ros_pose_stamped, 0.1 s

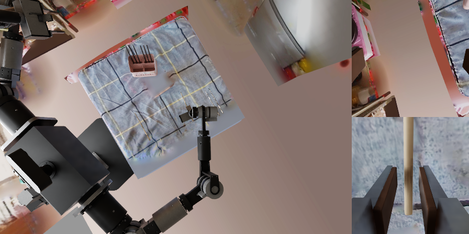R 587 -245 21, 0 0 -100, 93 -36 0, 16. L 431 459 416, 49 -6 -87, -52 -82 -24, 74. Camera 483 -229 1387, 2 3 -100, 71 -70 0
right_pose: {position: {x: 0.5866, y: -0.2454, z: 0.0212}, orientation: {x: 0.824, y: 0.567, z: -0.001, w: 0.002}}
right_gripper: {position: 0.0159}
left_pose: {position: {x: 0.4310, y: 0.4591, z: 0.4156}, orientation: {x: -0.921, y: 0.295, z: -0.249, w: 0.049}}
left_gripper: {position: 0.0740}

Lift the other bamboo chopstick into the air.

right_pose: {position: {x: 0.5860, y: -0.2463, z: 0.0154}, orientation: {x: 0.824, y: 0.567, z: -0.001, w: 0.002}}
right_gripper: {position: 0.0158}
